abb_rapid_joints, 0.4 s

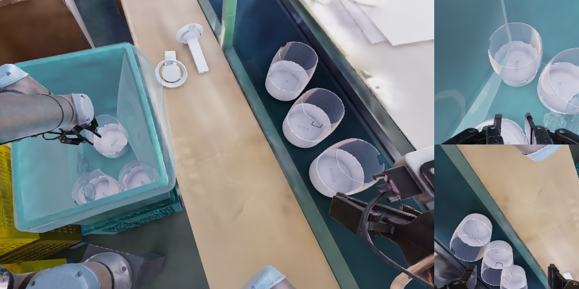R joints 60 -146 115 -84 -77 -28, 256 -193 415, 48 -1 -88, -2 100 -2, 88. L joints 113 -65 120 -135 -107 -37, 407 501 -29, -2 -33 -94, -88 45 -14, 31. Camera 150 31 740, 41 3 -91, 22 -97 6
T_ROB_R: MoveAbsJ [59.8,-146.1,115.2,-83.8,-76.8,-28.2], vmax, fine, tool0;
T_ROB_R: g_MoveTo 87.5;
T_ROB_L: MoveAbsJ [113.1,-65.3,119.5,-134.9,-107.1,-36.7], vmax, fine, tool0;
T_ROB_L: g_MoveTo 31.5;

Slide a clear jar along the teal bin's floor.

T_ROB_R: g_MoveTo 87.6;
T_ROB_L: MoveAbsJ [109.2,-48.0,102.0,-139.8,-104.5,-51.6], vmax, fine, tool0;
T_ROB_L: g_MoveTo 31.9;
